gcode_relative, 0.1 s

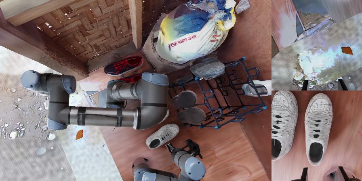R 212 -98 307, -11 6 -99, 20 -98 -8, 44. L -203 425 337, -7 -13 -99, -40 -91 15, 43. Camera 143 207 1368, 3 7 -100, 90 -43 0

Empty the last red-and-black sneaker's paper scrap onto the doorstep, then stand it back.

T1 G91 G1 X3.1 Y-3.3 Z6.6 A-0.4 B0.1 C-0.3 S44.6
T2 G91 G1 X26.4 Y3.9 Z1.7 A0.6 B-1.2 C-4.2 S43.6
